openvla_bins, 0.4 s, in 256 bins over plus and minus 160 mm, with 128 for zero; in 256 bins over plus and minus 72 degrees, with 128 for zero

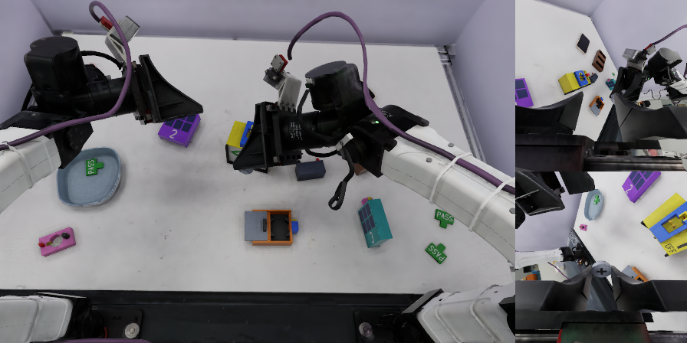R -20 -20 572, -85 7 52, 52 -8 85, 39. L -120 -115 572, 87 -28 40, 45 14 -88, 67. Camera 698, 3 -44 -90

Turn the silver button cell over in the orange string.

137 75 112 99 95 149 0 137 117 108 169 133 161 130
